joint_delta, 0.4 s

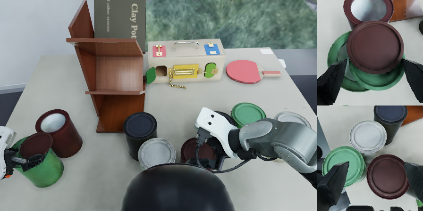R joints -85 -76 40 -19 89 68 24, 270 -59 212, 27 66 -70, 92 -39 -1, 80. L joints -41 113 -56 16 -91 19 -40, 281 379 157, 69 -16 -70, -22 -98 1, 80. Camera 7 7 674, 65 4 -76, 3 -100 -3

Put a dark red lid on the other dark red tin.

R500500500500500500500501 L495485510505507517503494
